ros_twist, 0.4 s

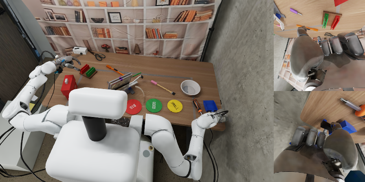R 365 -665 42, 26 3 -96, -10 100 1, 18, tips -61 -152 229, -58 -179 229, -31 -148 132, -10 -150 128, 9 -157 121. L 574 408 220, 11 -43 -90, 95 30 -3, 55, tips -65 138 219, -65 206 220, -28 156 122, -8 158 118, 12 163 109. Camera -287 -155 1106, 61 7 -79, 11 -99 0

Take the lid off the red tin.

right_twist: {linear: {x: 0.000, y: -0.001, z: 0.000}, angular: {x: 0.00, y: 0.00, z: 0.00}}
right_gripper: {position: 0.000}
right_thumb: {thumb_x: 0.000, thumb_y: 0.000, thumb_z: 0.000}
right_index: {index_x: 0.000, index_y: 0.000, index_z: 0.000}
right_middle: {middle_x: 0.000, middle_y: 0.000, middle_z: 0.000}
right_ring: {ring_x: 0.000, ring_y: 0.000, ring_z: 0.000}
right_little: {little_x: 0.000, little_y: 0.000, little_z: 0.000}
left_twist: {linear: {x: -0.077, y: 0.092, z: 0.005}, angular: {x: -0.01, y: -0.02, z: -0.12}}
left_gripper: {position: 0.058}
left_thumb: {thumb_x: 0.000, thumb_y: 0.000, thumb_z: 0.000}
left_index: {index_x: 0.000, index_y: 0.000, index_z: 0.000}
left_middle: {middle_x: 0.000, middle_y: 0.000, middle_z: 0.000}
left_ring: {ring_x: 0.000, ring_y: 0.000, ring_z: 0.000}
left_little: {little_x: 0.000, little_y: 0.000, little_z: 0.000}
